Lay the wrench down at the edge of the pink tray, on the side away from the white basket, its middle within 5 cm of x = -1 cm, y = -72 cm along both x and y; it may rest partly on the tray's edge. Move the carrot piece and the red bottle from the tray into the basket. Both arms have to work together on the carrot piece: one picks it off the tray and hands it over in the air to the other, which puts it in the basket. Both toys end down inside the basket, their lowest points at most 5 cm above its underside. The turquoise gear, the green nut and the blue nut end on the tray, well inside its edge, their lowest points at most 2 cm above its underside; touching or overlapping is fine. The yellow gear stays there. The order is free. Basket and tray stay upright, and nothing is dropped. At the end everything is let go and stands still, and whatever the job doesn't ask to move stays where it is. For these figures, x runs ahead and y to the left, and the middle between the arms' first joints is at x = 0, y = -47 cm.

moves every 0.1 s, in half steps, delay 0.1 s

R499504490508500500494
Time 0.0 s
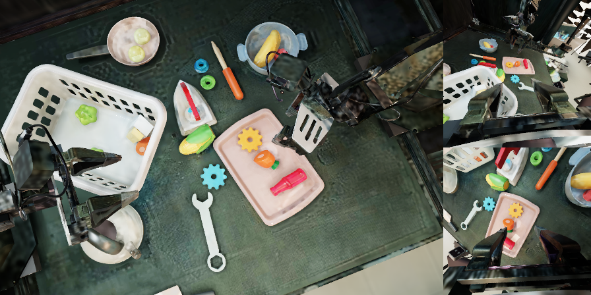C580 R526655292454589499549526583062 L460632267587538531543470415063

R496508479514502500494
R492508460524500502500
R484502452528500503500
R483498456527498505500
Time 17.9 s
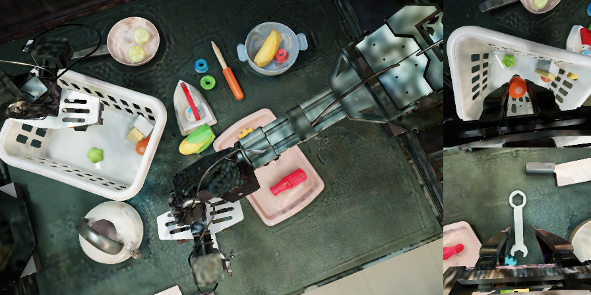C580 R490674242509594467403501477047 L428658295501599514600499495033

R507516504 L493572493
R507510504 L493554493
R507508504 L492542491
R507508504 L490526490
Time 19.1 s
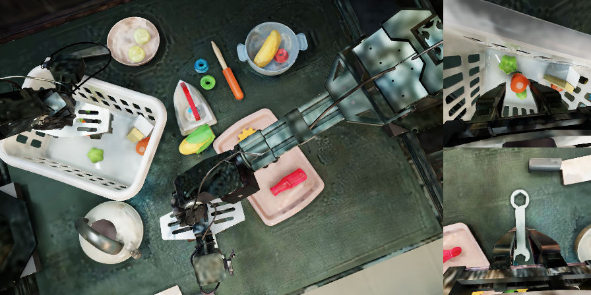C580 R491675242510594467403502477019 L427669295500599513600500495048

R500500500501500501489
hold
R500490503
R500478506
R498462510
R496450510
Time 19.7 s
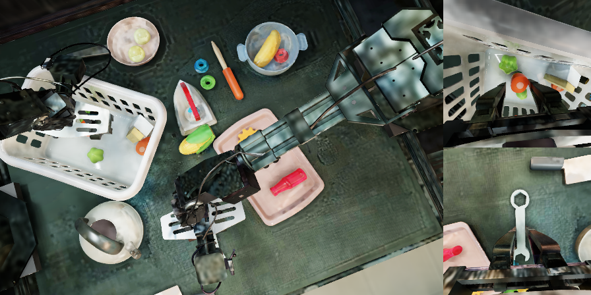C580 R492675243511594469403503476019 L427669295500599513600500495048

R490444510
R487448507
R484450504496504504490
R483454505496504504490
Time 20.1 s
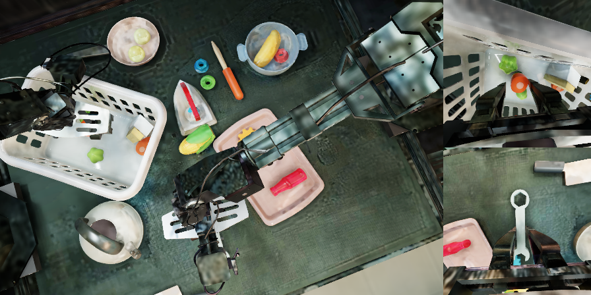C580 R493671244513594470403505475019 L427669295501599513600500495048

R479454507496504507490
R476452507496504507490
R476452507496504507490
R477452505496504507490
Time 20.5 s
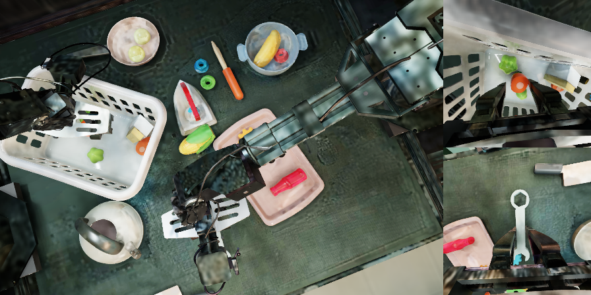C580 R493668245513594470403506475019 L427669295501599513600500495048

R476456504496504507490
R476460504496504507490
R477466502496504507490
R479468504496504507490
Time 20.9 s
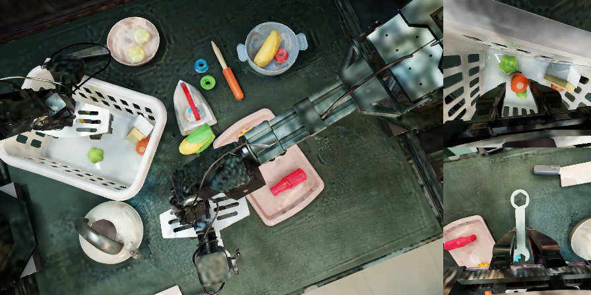C580 R493667245513594470404506474019 L427669295501599513600500495048

R479468501496506507490
R479468501496506507490
R483476502494504506490
R489486503
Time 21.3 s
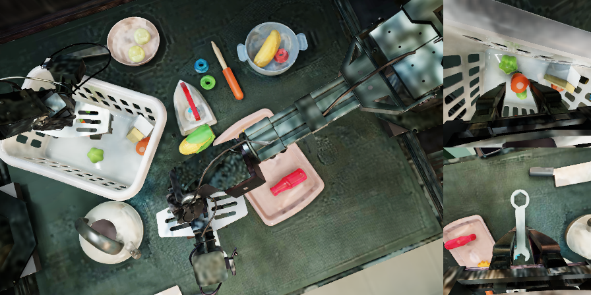C580 R491663246511594468403503477019 L427669295501599513600500495048

R494494500
R500498497
hold
hold
